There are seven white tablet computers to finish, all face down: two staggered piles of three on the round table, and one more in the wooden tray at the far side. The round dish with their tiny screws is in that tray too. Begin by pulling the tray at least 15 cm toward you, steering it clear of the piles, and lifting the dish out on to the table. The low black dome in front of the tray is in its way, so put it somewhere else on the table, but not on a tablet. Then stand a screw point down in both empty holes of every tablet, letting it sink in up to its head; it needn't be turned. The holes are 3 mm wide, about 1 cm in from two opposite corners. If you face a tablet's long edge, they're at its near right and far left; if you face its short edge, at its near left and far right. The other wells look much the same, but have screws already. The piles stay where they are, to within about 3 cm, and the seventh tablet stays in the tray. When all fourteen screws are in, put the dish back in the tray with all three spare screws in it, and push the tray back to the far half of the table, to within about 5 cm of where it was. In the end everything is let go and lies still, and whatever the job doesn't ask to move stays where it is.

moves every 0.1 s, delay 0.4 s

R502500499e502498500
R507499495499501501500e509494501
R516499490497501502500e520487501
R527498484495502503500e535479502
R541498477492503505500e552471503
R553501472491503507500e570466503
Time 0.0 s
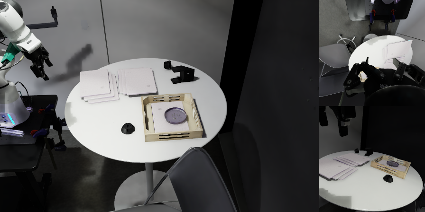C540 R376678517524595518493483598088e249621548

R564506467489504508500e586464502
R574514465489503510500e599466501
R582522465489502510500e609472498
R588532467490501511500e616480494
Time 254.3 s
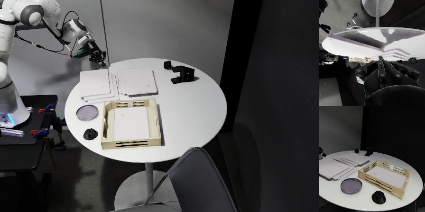C540 R415736628558555440571503570002e335626582

R506491499499501496498
R503496499
hold
hold
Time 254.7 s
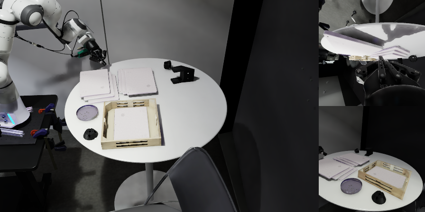C540 R416733628559552438572501570002e335626582

hold
hold
hold
hold
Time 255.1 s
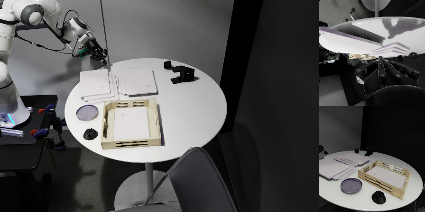C540 R418731627560549437572500569002e335627583

R500505500
R500509500
R500514500
R500516500
R500513501
R500512501
R500510502
R501510502
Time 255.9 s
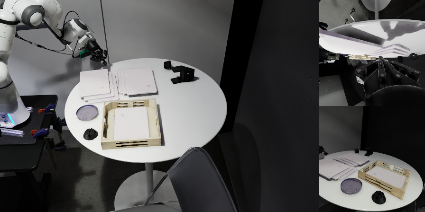C540 R418733627560549437572500569002e336627583

R501508502
R501505502
R501503502
R501501502
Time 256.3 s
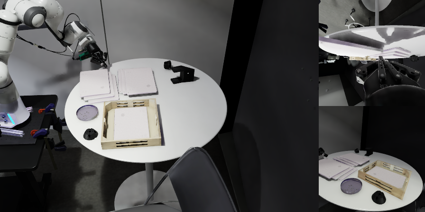C540 R417737627560549437572500569002e337629584

R501501502
R501501502
hold
R501501501
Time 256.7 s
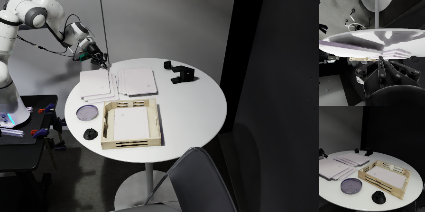C540 R417738627560549437573500569002e338630585

R501502501
R500502501
R500503501
R500502501
hold
R500501500
R500501500
R500502500
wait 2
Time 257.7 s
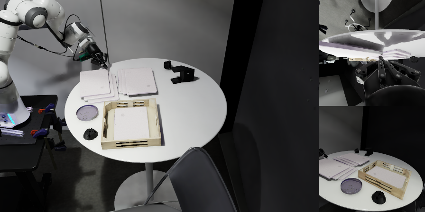C540 R418739627560550437572500569002e338630585

hold
R500501500
R500501501
R499501501
R499502501
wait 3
R500502500
hold
hold
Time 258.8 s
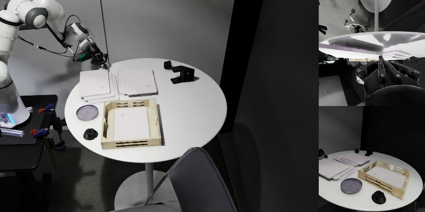C540 R417740628560550437572500569002e338630585

hold
hold
R500500500500500500514
R500500500500500500505
hold
R500500500500500500495
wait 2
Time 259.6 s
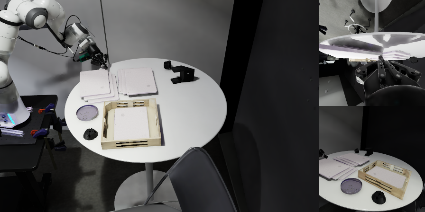C540 R417740628560550437572500569008e338630585

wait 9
R497491502e495496499
R493473508e486488498
R490464510e481485497
R490466507e481485496
R491472501
R493481496497500502500
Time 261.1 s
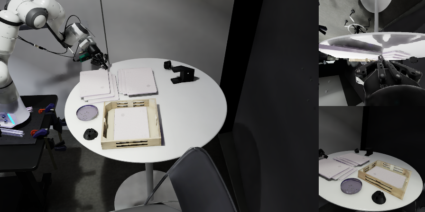C540 R417740628560550438572500569007e338630585

R494487492497501502500
R494490491497501503500
R495491493497501502500
R496492495
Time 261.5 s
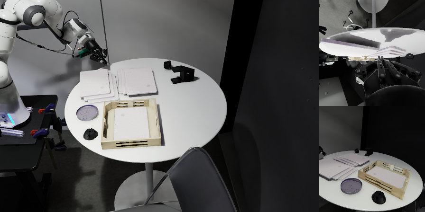C540 R417734632562550439572496570007e335628585

R497495497
R498498498
R498500499
hold
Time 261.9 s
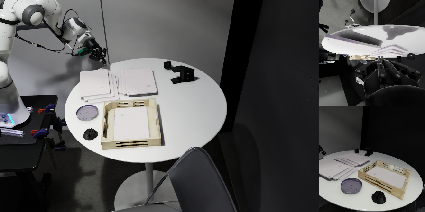C540 R416732631560550438572499569007e335627585

hold
hold
hold
hold
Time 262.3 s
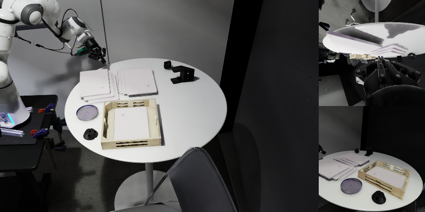C540 R415731630560549437572500569007e334627585

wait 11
R500501494502500501500
R500501487504499503500
R498502472507499506500
R497503459510498509500
R496502456509498509500
R494500450509497510500
R491500449509496511500
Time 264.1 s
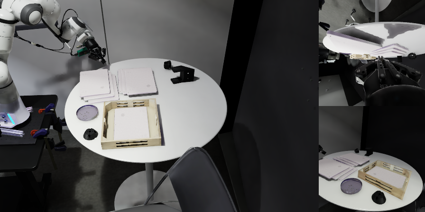C540 R415731629559551437572500569007e333626583

R489500451509495511500
R489500448510495511500
R489500447510495511500
R489500449510496511500
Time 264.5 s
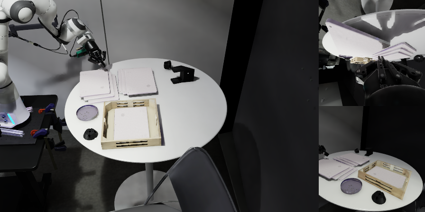C540 R416732618555561443573499568007e328620575

R489501448509496511500
R488501448510496511500
R488502452509495510500
R489502451509495510500
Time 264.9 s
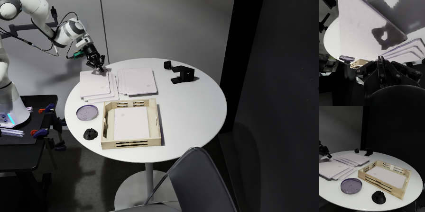C540 R415733605549572450572499570007e319613567

R489502450510495511500
R489503453509495511500
R490503452510495510500
R490503452510495510500
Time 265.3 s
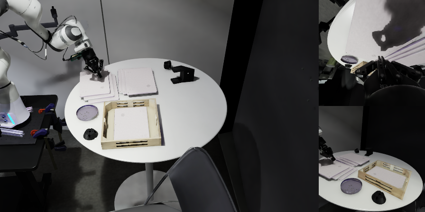C540 R414733590542581459571500571007e310610561

R490504454509495510500
R491504453509495510500
R492504453509495510500
R492504455509496509500
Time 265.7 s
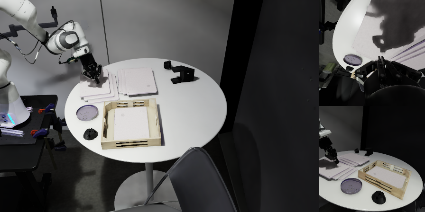C540 R412733577533589468570500572007e304608557

R493505454509496509500
R493505454509495509500
R493505456509495509500
R492505455508495510500
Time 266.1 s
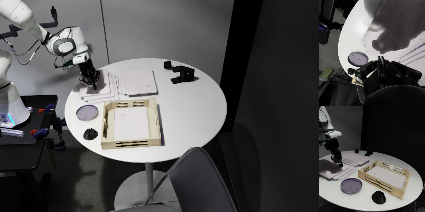C540 R411734563523595477568501573007e301608554

R493505458507496511500
R495504462506496510500
R498504469505496509500
R499507474504497508500
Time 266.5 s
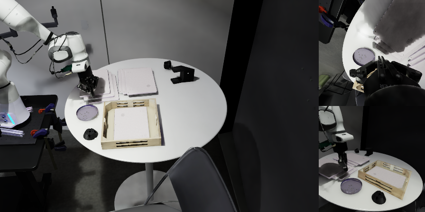C540 R410735549516598488567499574007e301608551

R500508478504497507500
R500509480503497507500
R500508482502498506500
R501508483502498506500
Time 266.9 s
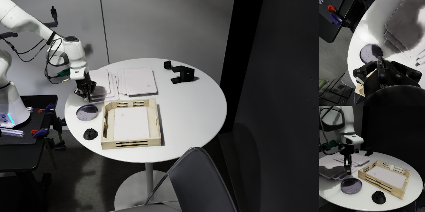C540 R408734539508600495566498575007e301608548

R501507486501498505500
R501509488501498504500
R500511489501498504500
R500511491501498504500
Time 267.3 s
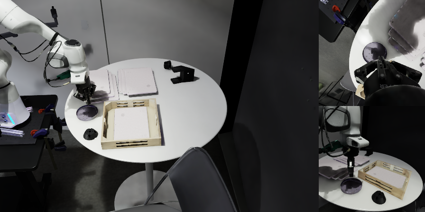C540 R407735534504600498565499576007e304608547

R500510492500498503500
R500508493500498503500
R501506494
R501505494
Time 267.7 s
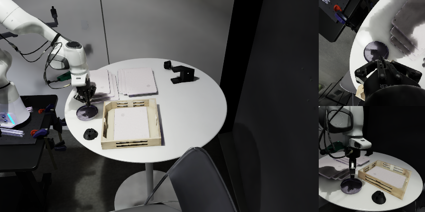C540 R407736533503600499565499576007e306609547

R501505494
R500505494
R500505495
R501503497
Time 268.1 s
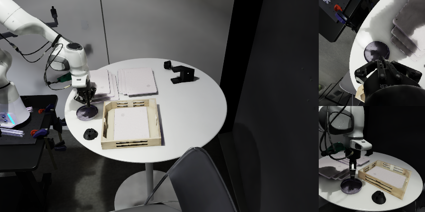C540 R407737532502600500564499576007e307609547

R501502500
hold
hold
hold
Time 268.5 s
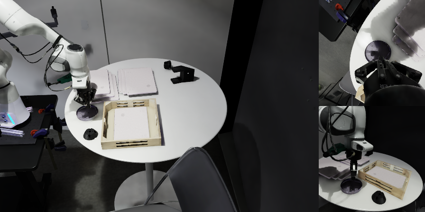C540 R407738531500600500564500577007e308609547

hold
hold
hold
hold
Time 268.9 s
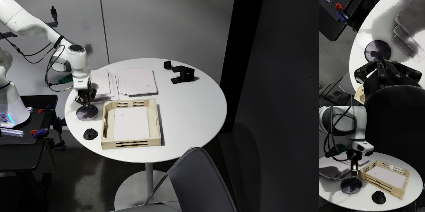C540 R408739531499600500563501578007e310609547

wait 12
R498509500500502500500
R498515500
R499519500
R502520499499503499500
R505520498499502498500
R507519497499502498500
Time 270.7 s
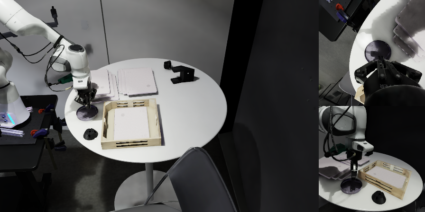C540 R407739531499600500563501577007e310609547

R508518497
R508516497
R508513497
R508510498
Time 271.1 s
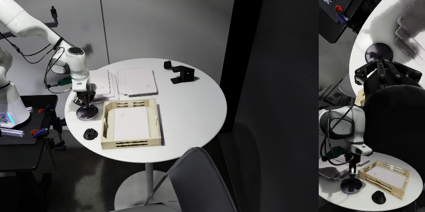C540 R405743531499600500564501577007e311609547

R508508498
R508507498
R508507498
R508507498
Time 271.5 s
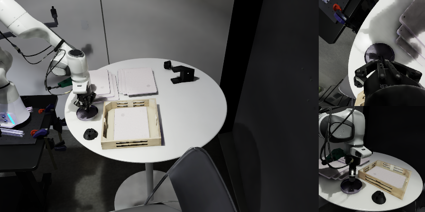C540 R405745531499600500565501576007e313610548

R506507498
R504506499
R503503499
R502501500
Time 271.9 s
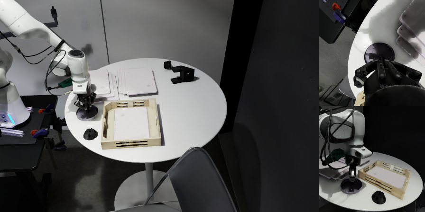C540 R406746531499600500565500576007e313610548

R502499500
R502498500
R501499501
hold
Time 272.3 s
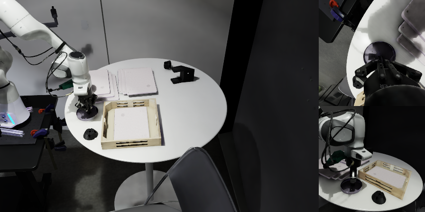C540 R407748531500600500565500576007e315610548

R500501501
hold
hold
hold
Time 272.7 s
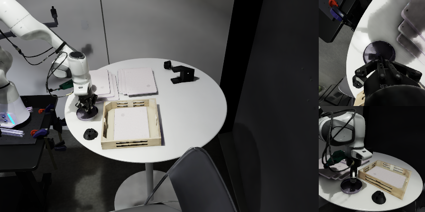C540 R407748530500600500565500576007e315610548

R500502501
R500502501
R500502501
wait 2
R501501501
hold
R500501500
R500501500
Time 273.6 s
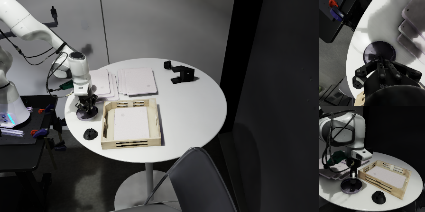C540 R407748531500600500565500576007e316611548

R500502500
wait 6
R499501500500500500494
R499501500500500500494
R499501500500500500495
hold
hold
hold
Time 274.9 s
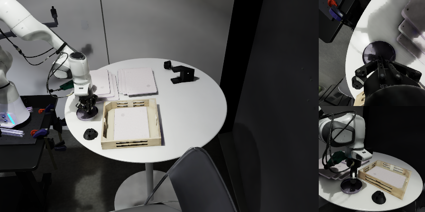C540 R407749531500600500565500576004e316611548

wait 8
R499500500
R499499500
R499492500
R499486500499501499498
R499474501497503498498
R499461503495505496498
R500457515492508494498
R499457527489510492498
R498466539487511492498
R498475544487511492498
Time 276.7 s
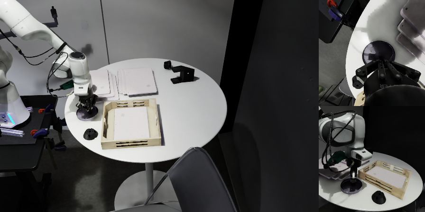C540 R408748531501600499567500574002e315610548

R499482541487511493498
R502486538487511493498
R504487536486512493498
R505487533486511493498
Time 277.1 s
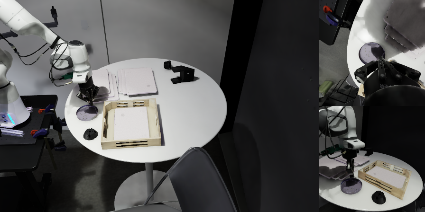C540 R410739539508599489573502568002e308609549

R507487534485511494498
R511486534484512494498
R514487533484512495498
R517488535484512495498
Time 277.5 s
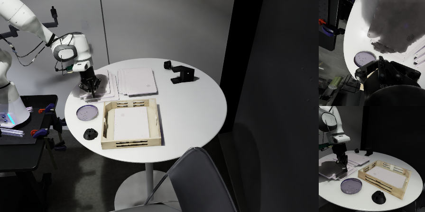C540 R410738554514596477580503560002e306608553

R519489536483512495498
R520490534483512495498
R521490536483512495498
R522489538483512495498
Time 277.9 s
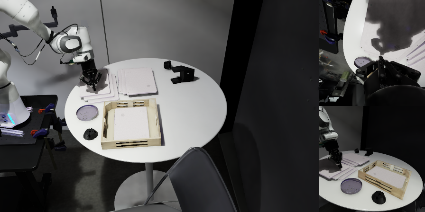C540 R410736567516592464586505551002e308609556

R523489537483511496498
R523489539482511496498
R524489540482512496498
R524489539483512496498
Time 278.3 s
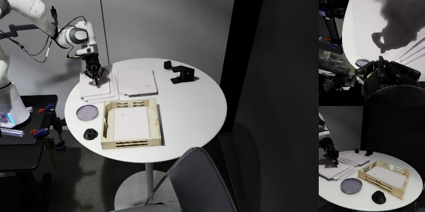C540 R411735579515586451591507541002e316612561

R524489541483512497498
R525488542482512497498
R524488541482511497498
R524488542482511497498
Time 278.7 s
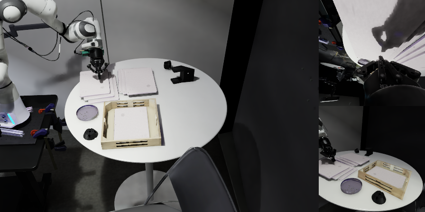C540 R413735592512577438595510530002e328618569

R523489540483511498498
R523488536485511498498
R522488529487510498498
R520488523489508498498
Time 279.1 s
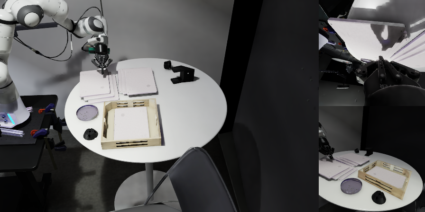C540 R416734605506567426597513520002e339628580

R518487518491507498498
R516486515492506498498
R514484512493506498498
R513483510493505498498
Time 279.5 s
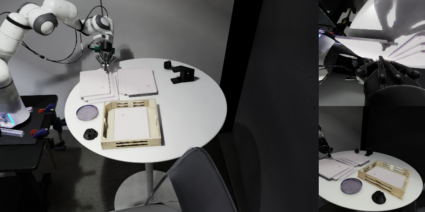C540 R418735616501558419598515512002e347643592

R512483508494504499498
R511485505495503499498
R510487503495502499498
R509487500496501500498
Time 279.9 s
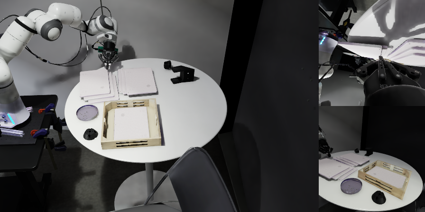C540 R420736621497554416599515506002e349653598

R509486498496501500498
R508484497496501500498
R508481496497500500498
R508480496497500500498
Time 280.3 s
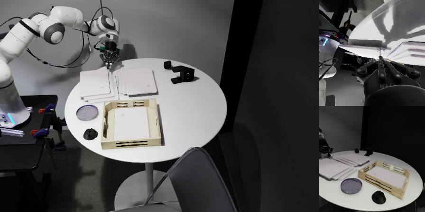C540 R421737623495552415599514503002e350660602

R507479496497500500498
R507480496497500499498
R506483497
R504489498
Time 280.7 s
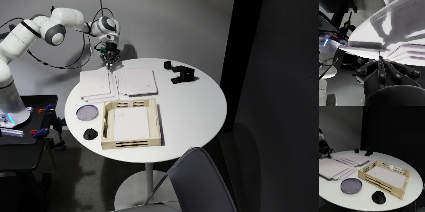C540 R421739624495551414599514503002e350662603

R502495499
hold
hold
hold
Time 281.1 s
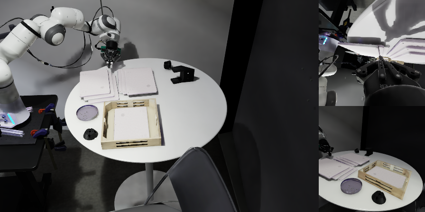C540 R422734623495550413599514502002e350662603

hold
hold
hold
hold
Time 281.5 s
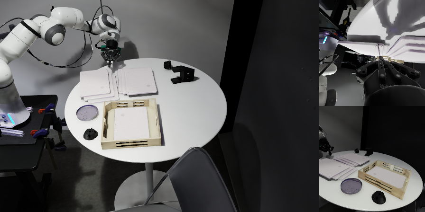C540 R423733623495549413599514502002e350662603

hold
R500504500
R500509500
R500514500
R500518500
R501516501
R502515501
R503514502
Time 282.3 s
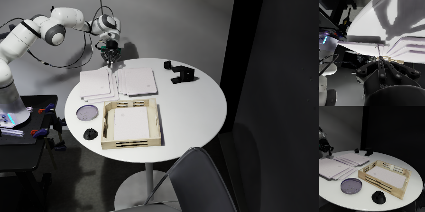C540 R423734623495549413599514502002e350663603

R503514503
R504512503
R503509503
R503507503502501498498
